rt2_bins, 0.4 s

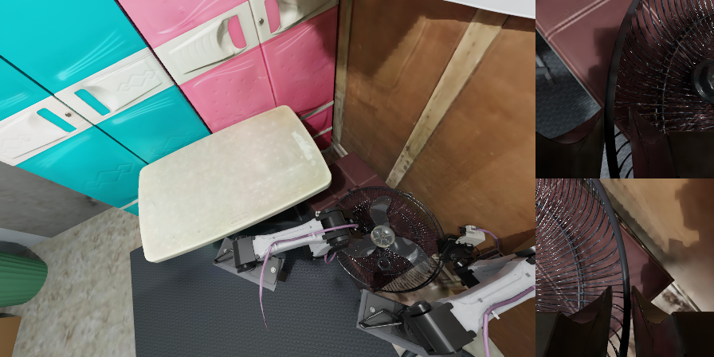R 339 -409 -290, 79 20 -58, 12 -98 -16, 17. L 264 20 -298, 82 3 -56, 17 -97 19, 20. Camera -7 -12 730, 37 35 -86, 35 -91 -22

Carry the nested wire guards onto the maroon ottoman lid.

0 128 128 127 128 128 128 255 128 127 127 127 128 127 255
